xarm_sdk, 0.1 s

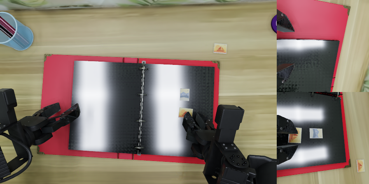R 270 -146 45, 44 12 -89, -6 -98 -17, 27. L 301 230 54, 42 -36 -83, -4 -93 38, 71. Camera 308 -8 720, 6 4 -100, 0 -100 -4
right.set_servo_cartesian([269.8, -145.8, 45.5, -169.4, -25.1, -8.2])
right.set_gripper_position(209)
left.set_servo_cartesian([301.4, 230.4, 54.0, 155.6, -24.0, 7.8])
left.set_gripper_position(555)

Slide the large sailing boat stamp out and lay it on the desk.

right.set_servo_cartesian([275.6, -131.8, 43.4, -172.8, -25.4, -6.1])
right.set_gripper_position(94)
left.set_servo_cartesian([301.4, 230.4, 54.1, 155.7, -24.0, 7.8])
left.set_gripper_position(553)
